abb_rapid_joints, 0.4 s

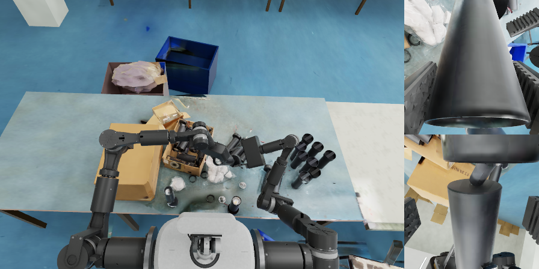R joints -58 96 107 -107 58 132 97, 472 -157 352, 0 80 -60, -91 -25 -33, 80. L joints -20 95 2 -80 -114 68 -53, 437 -74 393, -2 -37 -93, -51 -80 33, 52. Camera -99 28 1436, 55 -1 -84, 2 -100 3
T_ROB_R: MoveAbsJ [-58.1,95.5,107.0,-107.3,57.5,132.2,97.2], vmax, fine, tool0;
T_ROB_R: g_MoveTo 79.7;
T_ROB_L: MoveAbsJ [-20.4,95.2,2.3,-79.9,-114.2,68.2,-53.2], vmax, fine, tool0;
T_ROB_L: g_MoveTo 51.7;

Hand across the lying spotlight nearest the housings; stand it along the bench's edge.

T_ROB_R: MoveAbsJ [-57.6,94.6,106.5,-107.5,58.5,132.0,98.1], vmax, fine, tool0;
T_ROB_R: g_MoveTo 80.0;
T_ROB_L: MoveAbsJ [-20.6,94.8,2.3,-80.4,-114.3,68.3,-53.9], vmax, fine, tool0;
T_ROB_L: g_MoveTo 11.3;
